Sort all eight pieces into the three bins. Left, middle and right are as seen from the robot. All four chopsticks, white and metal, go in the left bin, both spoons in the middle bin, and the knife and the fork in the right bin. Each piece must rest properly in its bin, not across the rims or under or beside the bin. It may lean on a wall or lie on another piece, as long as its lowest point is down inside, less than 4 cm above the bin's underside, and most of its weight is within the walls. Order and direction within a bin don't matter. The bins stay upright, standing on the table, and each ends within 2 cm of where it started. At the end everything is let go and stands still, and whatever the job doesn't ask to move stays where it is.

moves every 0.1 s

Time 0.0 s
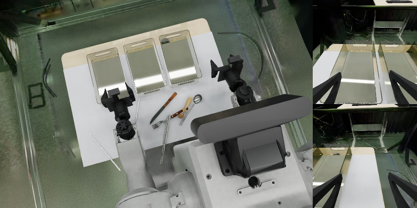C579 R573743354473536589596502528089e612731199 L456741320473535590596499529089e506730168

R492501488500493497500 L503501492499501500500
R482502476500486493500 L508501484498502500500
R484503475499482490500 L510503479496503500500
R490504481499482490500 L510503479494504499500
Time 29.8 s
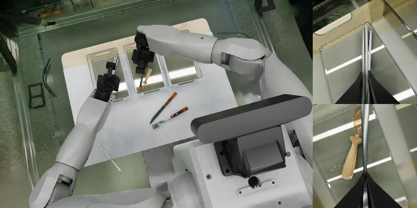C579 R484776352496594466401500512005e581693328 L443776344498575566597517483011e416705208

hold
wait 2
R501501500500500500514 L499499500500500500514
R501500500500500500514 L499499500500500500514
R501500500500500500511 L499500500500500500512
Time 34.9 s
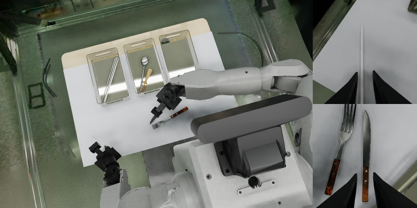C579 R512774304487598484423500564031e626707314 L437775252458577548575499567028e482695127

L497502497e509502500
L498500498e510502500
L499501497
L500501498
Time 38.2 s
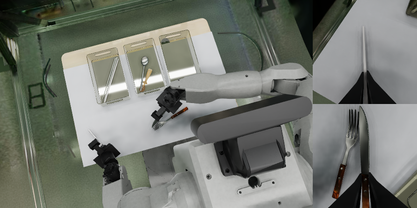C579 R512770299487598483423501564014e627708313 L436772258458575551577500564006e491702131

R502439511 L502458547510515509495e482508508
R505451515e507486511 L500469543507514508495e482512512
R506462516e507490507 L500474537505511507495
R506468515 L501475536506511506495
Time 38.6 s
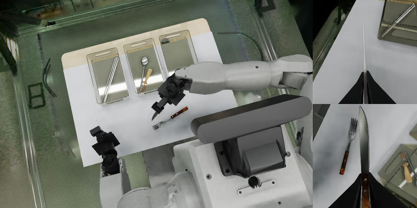C579 R513751305486598484424499565014e629702318 L438762273463566565588501548006e484705135

R506481508 L498482524504507505495e487508509
R505481515 L498483524503507505495e490510512
R506478523 L501482530502509504495
R509475529 L501479537503511505495
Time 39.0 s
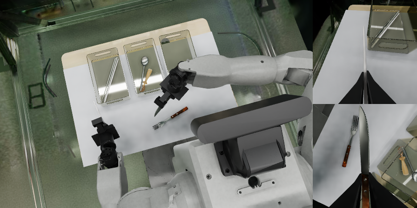C579 R515745309487598483423501564014e630699320 L439759282468564570592503539006e478708138

R506482522 L497481528503507505495
R507488523500498500490 L498483526502507505495
R508490528500496500490e507480512 L502485531500509504495
R510490534500495500490e508476514 L502483536500511505495e468511527
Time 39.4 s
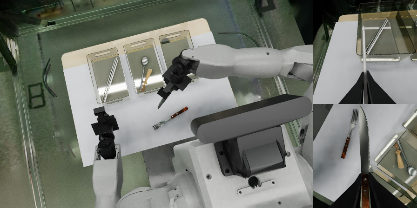C579 R519739318488597481420501560014e633693324 L442753295477562575597507525006e466712146

R507488532502497500490 L496481529502507505495e476508521
R506493531502495500490 L496483528501507505495
R507498531501491500490 L499486531498509504495
R509501535500489500490 L500485537498511504495
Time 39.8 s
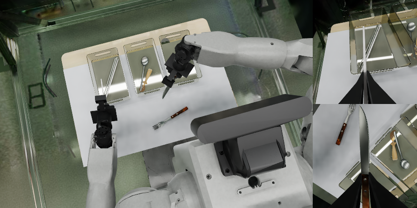C579 R521737331489598482414500551014e634687327 L442750306484564576599511512006e455715156

R507499526500494500490e502482510 L496482530501507504495
R507501526500494500490e502481510 L496484529499506504495
R507503532501490500490 L500489532496508503495e458495537
R507506539501489501490 L503490538495511503495e450491545
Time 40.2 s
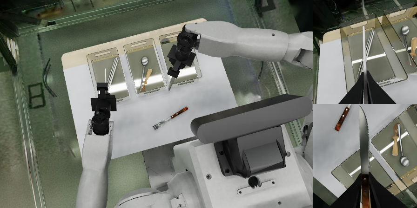C579 R524739340491598480409500541014e635682330 L444748315490566574599512503006e445716166

R505504526501494500490 L494483532499508505495e458489536
R504508522501493500490 L491485535498507506495e462490540
R504513524500489500490e493491507 L497493537495509504495
R505517532500489500490e491491508 L502497541493511503495e463488555
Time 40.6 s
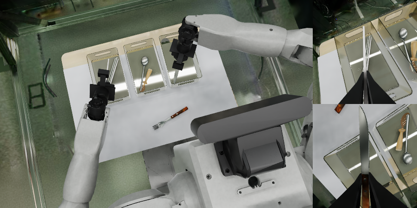C579 R528745351495598479404501527014e633680331 L444746328498571571598515488006e430712182

R502507524501494501490 L497493534496507503495e468486543
R499510520501495501490 L494500535497506504495e471486542
R500520519500493501490 L493511535497505504495e478490541
R502528524501493500490 L495520535497505503495e486495540
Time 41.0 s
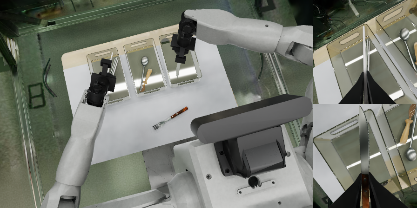C579 R529751361496598480402500518014e630680333 L445750338502576565597516479006e422709195

R502517514500496500490 L496512525499503502495e489495528
R499519506 L494514517e494496516
R497527504 L494522509
R498532505 L494529504
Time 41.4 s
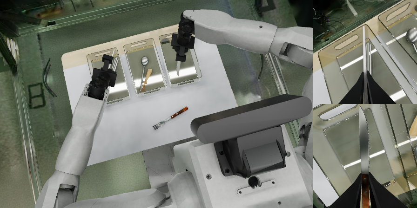C579 R529760365496598480401499516014e627682332 L443758344502575566596517478006e420709202

R500525501 L499525501
R498520499 L502519501
R497518500 L501515502e497498503
R496516499 L499514501e496496503
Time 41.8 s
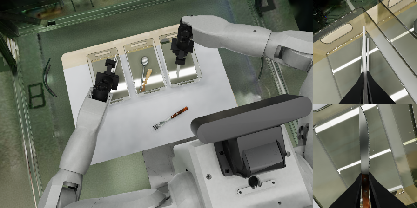C579 R529769365497598479401500516014e625686331 L445769342503576565596516477006e421710203

R497513499 L497512500
R498511498 L495505504
R498510498 L496503504
R498508499 L499503503
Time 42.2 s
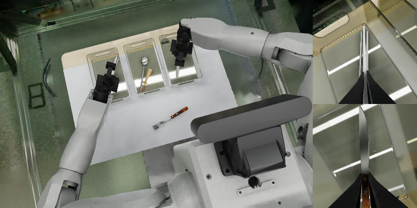C579 R529773364497598479401500516014e624688330 L444773342502576565596516478006e421710203

R498507499 L500504503
R498507499 L501505502e497497503
R498508499 L500505502e496497503
R498505499 L498500502
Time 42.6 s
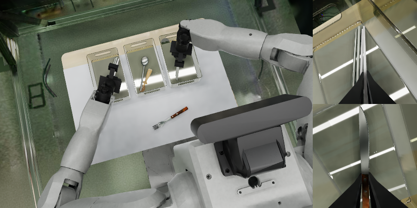C579 R529776364497598479401500516014e623688330 L446777342504576565596515477006e421710204

R498502499 L495498502
R498500500 L496498501
R498500501 L497498501
R498500500 L497498501
L497498501
L497498501
L497498501
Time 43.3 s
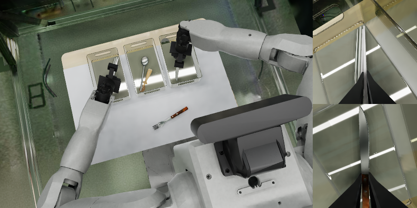C579 R529777364496598479401500515014e623689330 L445776342503576565596516477006e421710204

L499499501
hold
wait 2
R500500500500500500514 L501500500500500500514
R500500500500500500514 L500500500500500500513
